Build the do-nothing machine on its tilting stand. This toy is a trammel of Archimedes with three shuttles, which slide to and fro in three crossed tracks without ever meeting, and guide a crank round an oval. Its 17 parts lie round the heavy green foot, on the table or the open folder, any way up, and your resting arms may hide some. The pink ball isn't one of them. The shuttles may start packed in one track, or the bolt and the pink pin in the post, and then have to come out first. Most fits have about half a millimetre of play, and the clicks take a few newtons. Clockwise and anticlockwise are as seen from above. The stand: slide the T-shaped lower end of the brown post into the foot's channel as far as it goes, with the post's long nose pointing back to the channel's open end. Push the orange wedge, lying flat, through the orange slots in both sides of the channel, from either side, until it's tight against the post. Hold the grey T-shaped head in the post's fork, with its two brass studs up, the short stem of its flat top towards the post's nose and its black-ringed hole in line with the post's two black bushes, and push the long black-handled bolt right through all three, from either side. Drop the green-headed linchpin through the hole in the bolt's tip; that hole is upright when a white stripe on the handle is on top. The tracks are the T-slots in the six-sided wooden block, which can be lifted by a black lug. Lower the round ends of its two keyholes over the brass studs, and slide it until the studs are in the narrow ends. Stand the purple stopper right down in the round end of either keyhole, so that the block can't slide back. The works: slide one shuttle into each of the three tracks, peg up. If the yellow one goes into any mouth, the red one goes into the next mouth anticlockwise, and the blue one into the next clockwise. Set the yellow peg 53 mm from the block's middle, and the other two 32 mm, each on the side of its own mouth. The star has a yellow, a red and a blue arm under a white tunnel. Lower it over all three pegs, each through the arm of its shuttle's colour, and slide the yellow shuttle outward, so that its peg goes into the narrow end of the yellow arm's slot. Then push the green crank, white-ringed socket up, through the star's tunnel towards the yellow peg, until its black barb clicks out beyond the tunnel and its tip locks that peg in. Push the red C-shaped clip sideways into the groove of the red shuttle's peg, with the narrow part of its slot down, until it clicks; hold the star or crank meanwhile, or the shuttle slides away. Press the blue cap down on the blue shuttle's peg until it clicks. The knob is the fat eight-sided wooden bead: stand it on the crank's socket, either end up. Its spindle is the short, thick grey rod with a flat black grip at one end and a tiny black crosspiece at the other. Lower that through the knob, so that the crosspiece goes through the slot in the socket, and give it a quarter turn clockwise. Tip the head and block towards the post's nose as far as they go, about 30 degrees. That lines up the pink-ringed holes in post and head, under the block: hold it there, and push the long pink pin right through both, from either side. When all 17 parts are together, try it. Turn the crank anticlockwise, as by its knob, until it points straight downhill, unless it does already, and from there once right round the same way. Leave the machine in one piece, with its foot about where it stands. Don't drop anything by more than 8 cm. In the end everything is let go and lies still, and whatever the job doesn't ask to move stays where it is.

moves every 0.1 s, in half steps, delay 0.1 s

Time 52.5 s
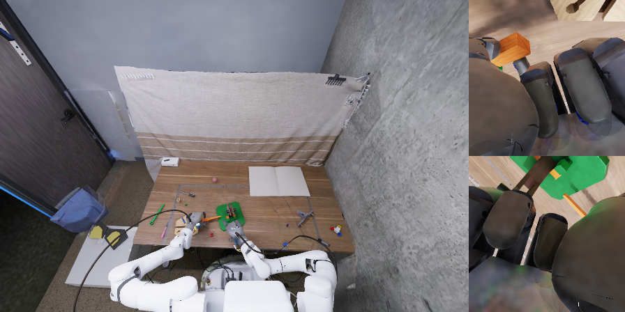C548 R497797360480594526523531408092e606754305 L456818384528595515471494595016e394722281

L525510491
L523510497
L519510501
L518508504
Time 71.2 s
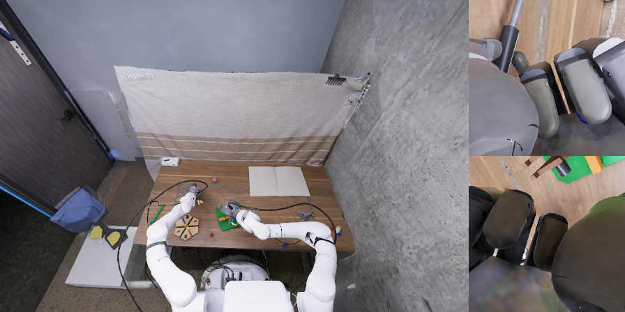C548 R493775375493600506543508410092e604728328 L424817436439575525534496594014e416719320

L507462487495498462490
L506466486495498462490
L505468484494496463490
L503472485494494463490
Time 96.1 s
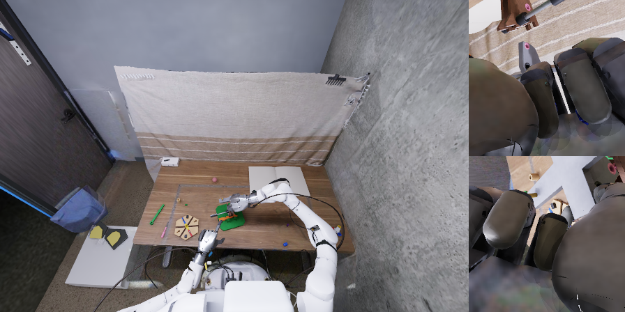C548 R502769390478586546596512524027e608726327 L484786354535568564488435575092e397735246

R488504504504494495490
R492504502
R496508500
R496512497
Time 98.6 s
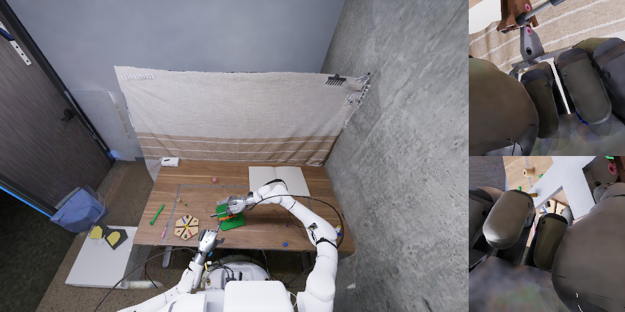C548 R500777391478585547596510527027e607725328 L484786354535568564488435575092e397735246

R501510497
R499506498
hold
hold
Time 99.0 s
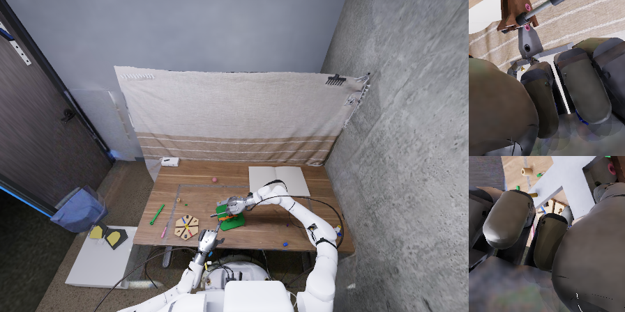C548 R500778390478585547596510527027e607726327 L484786354535568564488435575092e397735246

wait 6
R500508500
R500516500498498501490
R501514497
R499512498
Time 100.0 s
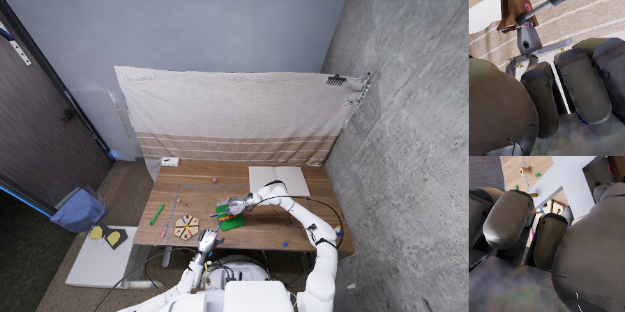C548 R500780391477586546596510528027e607726327 L484786354535568564488435575092e397735246

R499512498
R499514498
R501514497497500499490
R499514498
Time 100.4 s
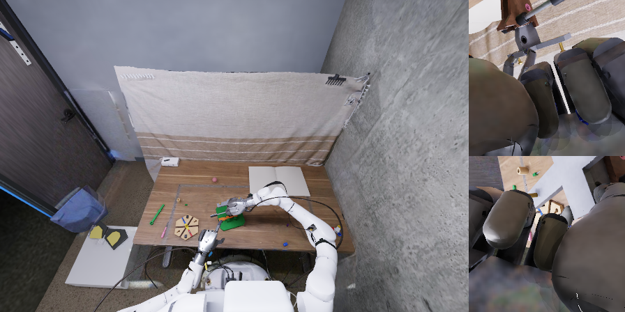C548 R500783391477586546596510528027e606727327 L484786354535568564488435575092e397735246

R499512498
R499508498
hold
hold
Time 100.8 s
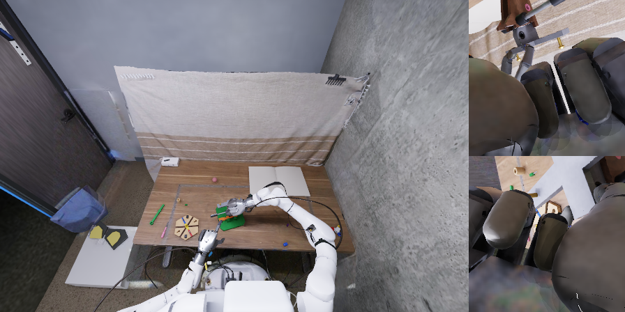C548 R500784391478586546596510527027e606728327 L484786354535568564488435575092e397735246

hold
R499510498
R499518498
R500518496
R500516496
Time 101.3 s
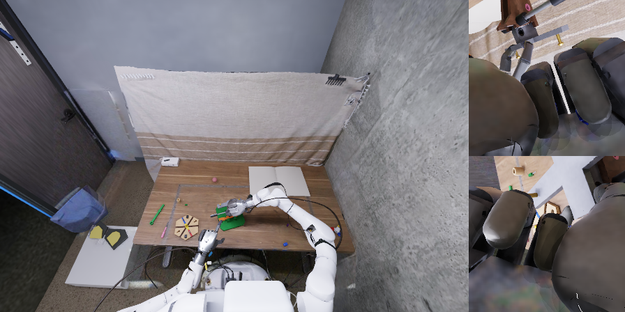C548 R500787391478586546596510528027e606728327 L484786354535568564488435575092e397735246

R499514498
R500516500
R499512498
R499510498
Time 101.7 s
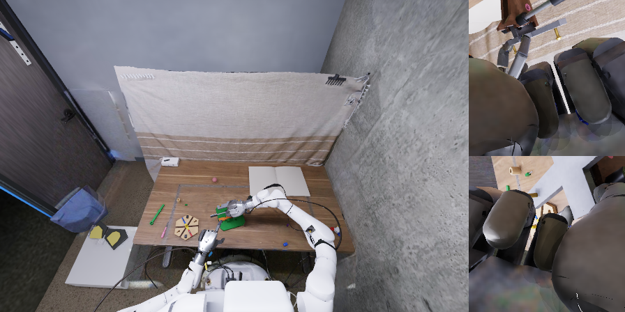C548 R500789391478586546596510528027e606729326 L484786354535568564488435575092e397735246

R499512498
R501508497
R501504497
hold
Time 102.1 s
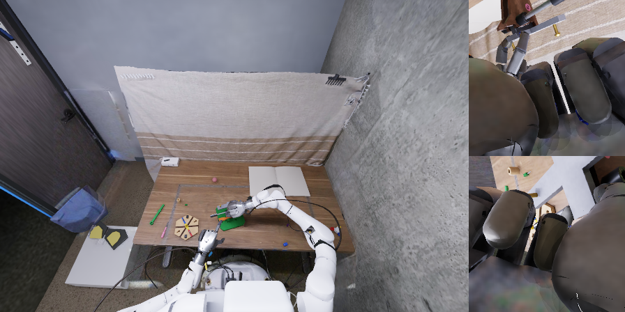C548 R500790391478586546596510527027e606730326 L484786354535568564488435575092e397735246

hold
hold
R501502497503498501490
hold
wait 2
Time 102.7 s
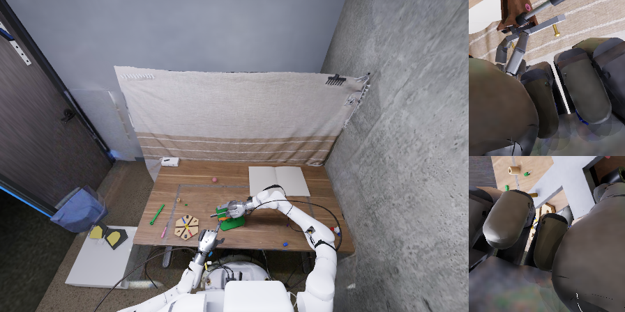C548 R500790391477585547595510528027e606730326 L484786354535568564488435575092e397735246

hold
L494494506494498492460
L488488511484496483460
L485480515480496479463
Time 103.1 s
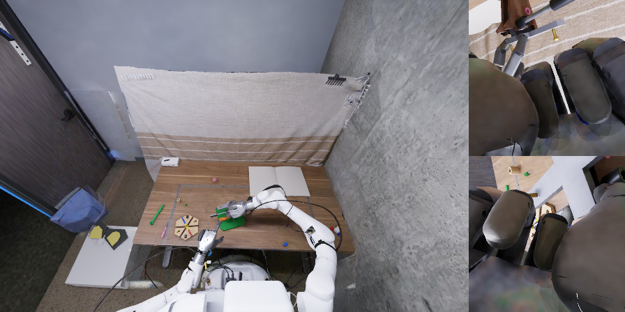C548 R500790391477585547595510528027e606730326 L483786355538570560482441579051e396734246

L486478516478496476482
L485480519477494474493e497484481
L484482520477494474500e504496469
L477486521474492473500
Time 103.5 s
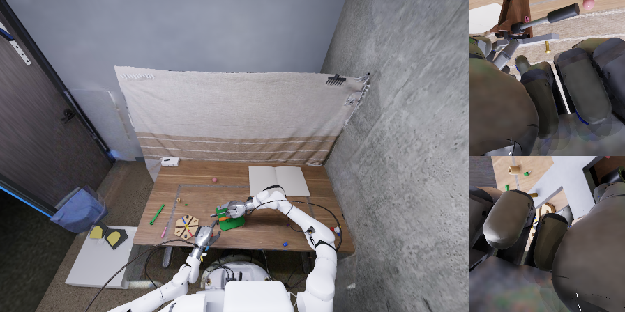C548 R500791391477585547595510528027e606730326 L480783358549572549470462587031e395729246

L476488522475492475500
L477490521475492475500
L477492521475492475500
L476492524477492474500e509514479
